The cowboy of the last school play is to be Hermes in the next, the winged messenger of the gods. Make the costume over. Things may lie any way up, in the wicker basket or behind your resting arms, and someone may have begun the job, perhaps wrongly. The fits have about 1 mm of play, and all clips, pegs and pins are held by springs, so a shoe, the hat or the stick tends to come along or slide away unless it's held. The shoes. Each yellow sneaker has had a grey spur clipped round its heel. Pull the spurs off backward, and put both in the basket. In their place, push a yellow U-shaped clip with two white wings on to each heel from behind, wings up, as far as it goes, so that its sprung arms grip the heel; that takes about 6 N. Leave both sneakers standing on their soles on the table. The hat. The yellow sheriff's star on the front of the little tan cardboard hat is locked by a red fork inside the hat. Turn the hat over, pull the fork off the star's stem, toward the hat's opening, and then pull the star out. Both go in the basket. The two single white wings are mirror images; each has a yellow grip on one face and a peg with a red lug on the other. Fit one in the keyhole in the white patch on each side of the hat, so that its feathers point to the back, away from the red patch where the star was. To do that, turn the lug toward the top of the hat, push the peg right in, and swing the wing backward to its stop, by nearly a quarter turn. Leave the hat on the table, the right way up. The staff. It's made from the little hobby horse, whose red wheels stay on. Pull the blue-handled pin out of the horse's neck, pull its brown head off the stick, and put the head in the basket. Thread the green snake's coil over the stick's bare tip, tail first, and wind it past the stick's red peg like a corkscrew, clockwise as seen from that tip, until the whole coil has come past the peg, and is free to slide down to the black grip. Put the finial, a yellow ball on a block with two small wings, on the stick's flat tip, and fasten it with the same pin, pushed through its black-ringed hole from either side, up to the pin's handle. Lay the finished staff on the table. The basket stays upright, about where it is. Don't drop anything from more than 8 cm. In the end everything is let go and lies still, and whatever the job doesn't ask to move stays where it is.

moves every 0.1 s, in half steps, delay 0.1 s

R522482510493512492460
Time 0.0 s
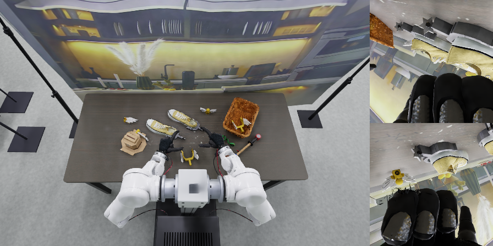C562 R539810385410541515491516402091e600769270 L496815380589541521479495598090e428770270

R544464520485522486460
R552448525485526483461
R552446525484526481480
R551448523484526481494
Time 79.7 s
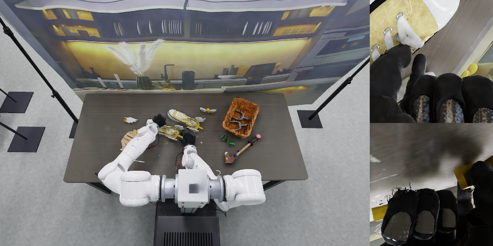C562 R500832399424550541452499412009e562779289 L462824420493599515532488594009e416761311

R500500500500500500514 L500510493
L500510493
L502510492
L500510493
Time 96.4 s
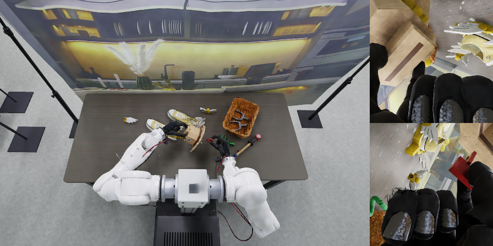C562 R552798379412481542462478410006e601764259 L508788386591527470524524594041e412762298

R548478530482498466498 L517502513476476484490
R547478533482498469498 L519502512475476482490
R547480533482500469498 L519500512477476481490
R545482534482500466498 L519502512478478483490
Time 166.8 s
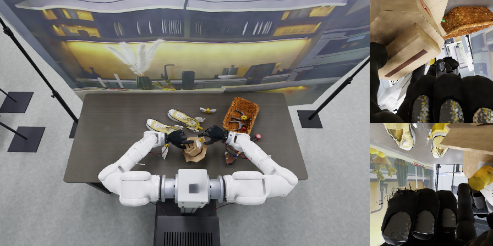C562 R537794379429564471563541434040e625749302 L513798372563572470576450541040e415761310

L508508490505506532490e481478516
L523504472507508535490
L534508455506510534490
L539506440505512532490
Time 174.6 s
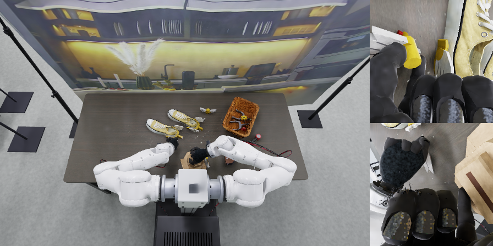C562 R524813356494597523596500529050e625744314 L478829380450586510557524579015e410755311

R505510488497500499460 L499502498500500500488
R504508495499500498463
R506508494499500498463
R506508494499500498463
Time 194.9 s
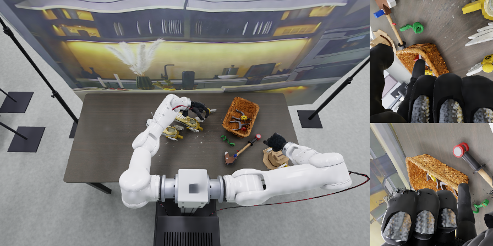C562 R639789367513599507554499416037e632675296 L538788412550547427555548568034e456747348

R452514512503494501500
R444524515503494498500
R427528515503494501500
R452516509
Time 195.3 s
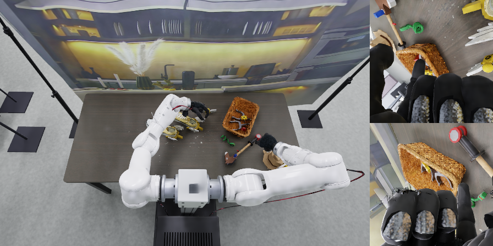C562 R628794368514599509557499418037e634678297 L538788412550547427555548568034e456747348

R457522509503496501500
R452536512503494498500
R438544513502494499500
R459524510
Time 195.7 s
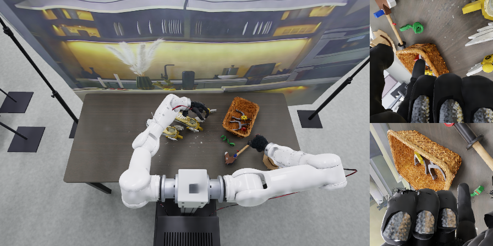C562 R619800370515598510560499420037e636685298 L538788412550547427555548568034e456747348

R468530509501498502500
R470550508503496501500
R467558508
R479538508
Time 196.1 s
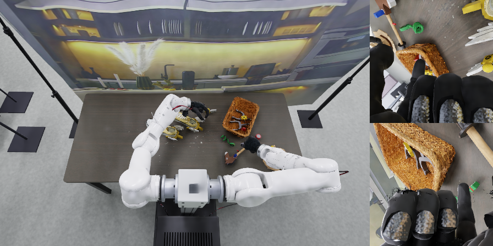C562 R611809371515598511562499422037e639695297 L538788412550547427555548568034e456747348

R486528508502500499500
R489530509
R490530506
R492522507
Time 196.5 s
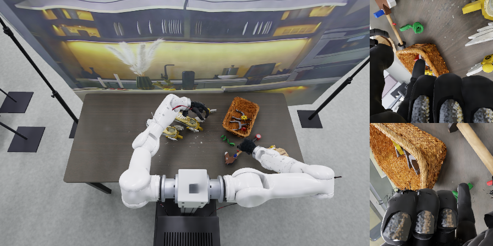C562 R608817371515598511563499422037e640706293 L538788412550547427555548568034e456747348

R494518506
R495512507
R498510508503498501500
R498508508
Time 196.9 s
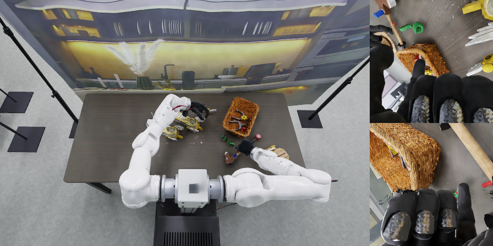C562 R606821372515598511563499422037e640713291 L538788412550547427555548568034e456747348

R497510506
R497510506
R500504507
R501498506
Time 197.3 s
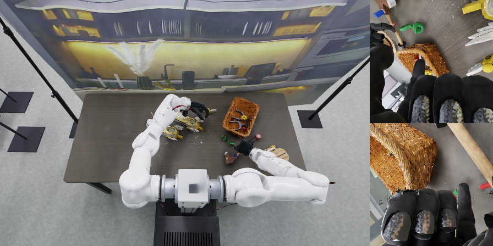C562 R605823372514598512564500423037e640717289 L538788412550547427555548568034e456747348

R501496506
R502496503
R502496503
R500496504
R500498504
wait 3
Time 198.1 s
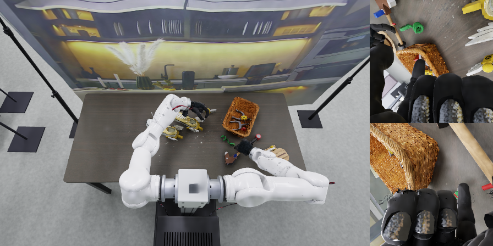C562 R606823373515598512564500423037e639718289 L538788412550547427555548568034e456747348

hold
R510516506
R519534512497502499500
R517526509
R513520511
R513522511
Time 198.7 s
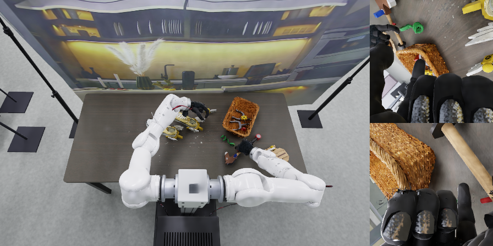C562 R608828374515598511563499422037e638724288 L538788412550547427555548568034e456747348

R512522509
R511516507
R507514505
R499510498500500500483
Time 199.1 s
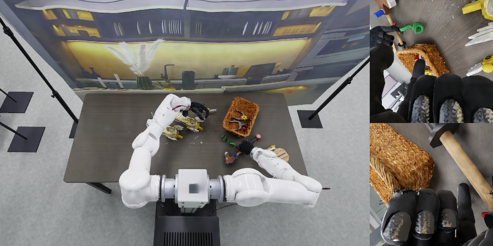C562 R610831376515598511563499422037e637728288 L538788412550547427555548568034e456747348

R492506491500500500483
R488506488500498500494
R487506487
R487504487
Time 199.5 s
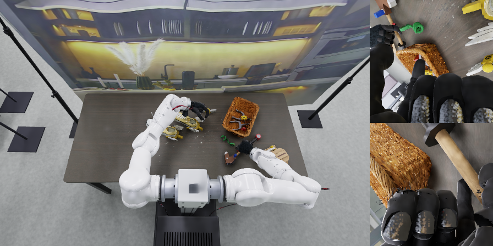C562 R609832375515598511563500422021e637729287 L538788412550547427555548568034e456747348

R492504491500500500479
R497504495499500498479
R498502497499500498492
R498502497500500500492
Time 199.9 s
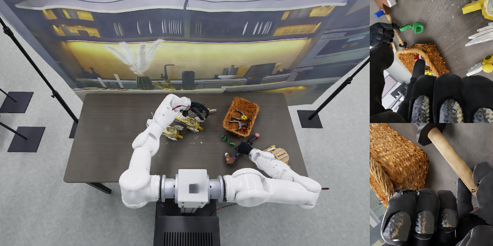C562 R608833374515598511563499422012e637729287 L538788412550547427555548568034e456747348

R500502496500500500492
hold
hold
hold
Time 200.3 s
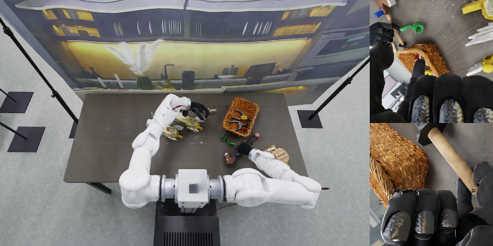C562 R608833374515598512563500422012e637728287 L538788412550547427555548568034e456747348

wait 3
R501472497
R501442495499502498492
R500440500
R497448483498504492492
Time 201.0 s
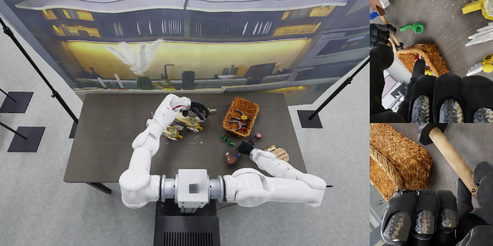C562 R609827372516598510562498421012e639720289 L538788412550547427555548568034e456747348

R501452458494512485492
R498452453494512485492
R472452479494508494492
R454448508496506498492
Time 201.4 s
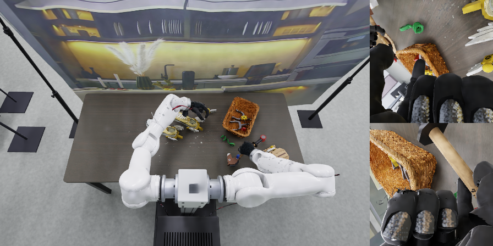C562 R609818365525597504554489417012e640703295 L538788412550547427555548568034e456747348

R445440528500504500492
R463456524
R463464531504500500492 L488478507501498497494
R455466538502504499492 L475456512502496496494
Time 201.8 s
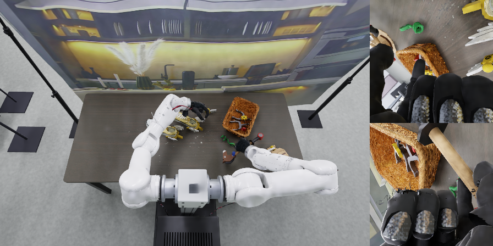C562 R601810367526597500551486415011e639699296 L538787412550546427555548568034e456747348

R436456549505504501492 L469446518503494498500
R457466537506502503492 L481464511
R452476533506504499492 L483462491504494495500
R441484534503510494492 L479454473506488494500
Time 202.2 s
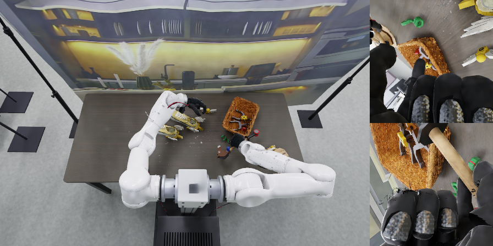C562 R592805372527596499548485414011e640708293 L533779414553547430554546571031e450747347

R420476542506512499492 L474448464508486493500
R450478537507508500492 L487466473506492494500
R448492526507510496492 L481488467506490494500
R442506520505516488492 L470502457507484491500
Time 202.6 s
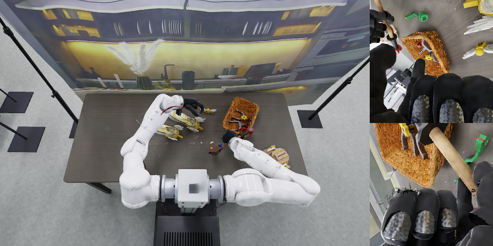C562 R582804377532595498541485410011e635734289 L529771409561548437549540577031e440753340

R415510517505516493492 L463508450508482490500
R445502516505510497492 L479504464506488494500
R447508508503510498492 L479510464506488494500
R446516506506518490492e424578517 L471516459509484492500
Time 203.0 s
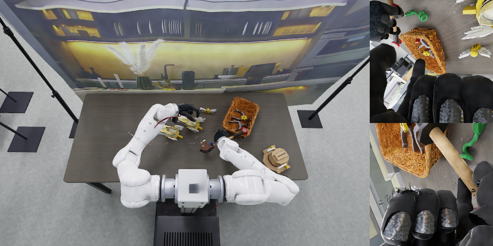C562 R570806379537593496531484406011e623753293 L523772401570547446542534584031e430760328

R424524501505520493492e407584520 L463528450508482493500
R447516501503512498492 L477518465504488495500
R451516499504510500492 L477522465503488494500
R447518496506516499492 L470526460507482491500
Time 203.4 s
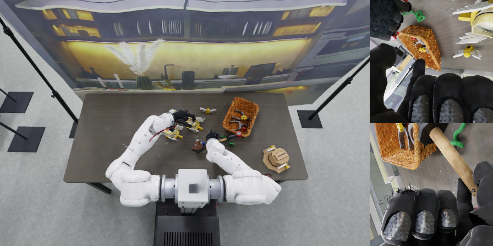C562 R559810379541591494519485403011e609766296 L517775394578546457533527590031e422764315

R427526487505518501492 L462538448507480491500
R455514494505512501492 L478524462504488495500
R454516490504508507492 L478530462504488495500
R451520487509512511492 L472534461508484493500
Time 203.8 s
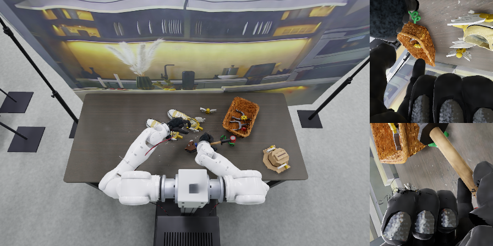C562 R548815376540592493509489401011e598772296 L512781386584544469524521595031e416765300

R435530476508512514492 L465548449505482493500
R459520485505508509492e461516477 L479530464504488495500
R459520482504508511492e467514471 L480538466504490495500
R455526478508510518492 L475546466506486494500
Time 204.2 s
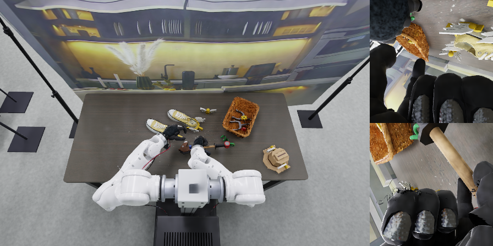C562 R538819372532595495503494400011e590775293 L506787379589541481514515598031e413763286

R443534471508510521492 L470564457503484494500
R467520483504506511492 L483540471501492495500
R483522494503502505492 L486546476499494498500
R489530502505502504492 L484556481503492498500
